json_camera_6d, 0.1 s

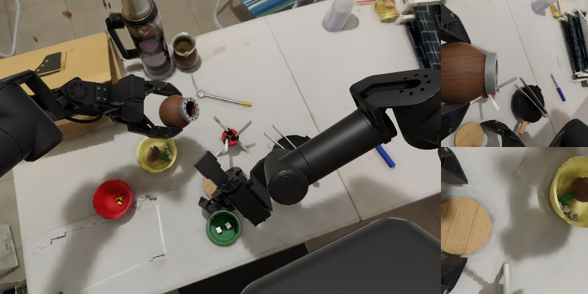R -10 109 852, -30 2 95, 69 -69 23, 95. L -97 -80 708, 73 5 68, 3 99 -10, 80. Camera 862, 0 -31 -95
{"right": {"position": [-0.010, 0.109, 0.852], "rotation": [-0.663, -0.722, -0.197, 0.686, -0.692, 0.226], "gripper": 0.095}, "left": {"position": [-0.097, -0.080, 0.708], "rotation": [0.684, -0.095, -0.723, 0.029, 0.994, -0.102], "gripper": 0.080}}

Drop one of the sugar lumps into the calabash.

{"right": {"position": [-0.006, 0.109, 0.818], "rotation": [-0.714, -0.666, -0.216, 0.621, -0.745, 0.244], "gripper": 0.053}, "left": {"position": [-0.097, -0.080, 0.708], "rotation": [0.685, -0.095, -0.723, 0.030, 0.994, -0.101], "gripper": 0.038}}
